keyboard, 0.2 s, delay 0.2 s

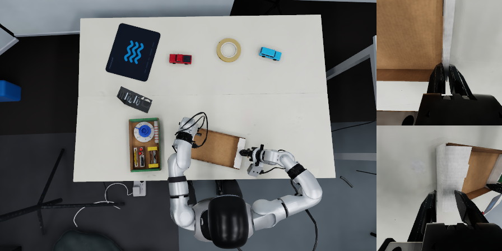R 250 1174 2, -43 90 9, -88 -44 19, 34. L 7 1202 108, 1 100 1, -97 1 22, 9. Camera 1222, 0 99 11, 100 0 0

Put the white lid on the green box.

R> a3 f2 w1 k2 l7 x1 L> x9
